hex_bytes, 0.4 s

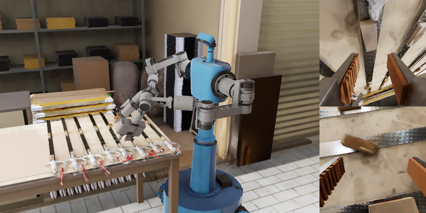R -286 770 1858, -71 69 -13, -18 1 98, 60. L -204 749 1531, -45 80 39, -87 -31 -38, 27. Camera 806, 0 34 94, 100 0 0

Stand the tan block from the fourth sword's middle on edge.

8A97868997378318EE1F382F7F375880087580C9E2
